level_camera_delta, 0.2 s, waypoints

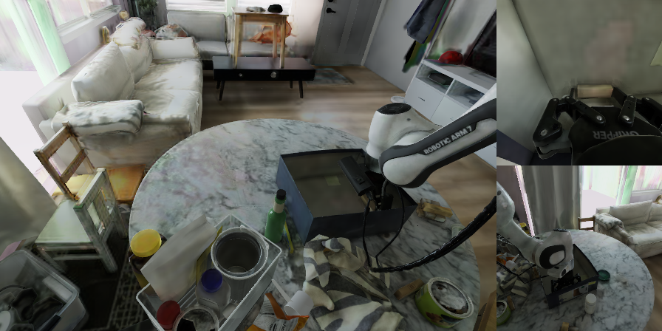R 428 575 540, 19 98 0, -10 2 99, 88. Camera 585, 3 63 78, 100 -5 0

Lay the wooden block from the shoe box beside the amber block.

R501499501502498498500
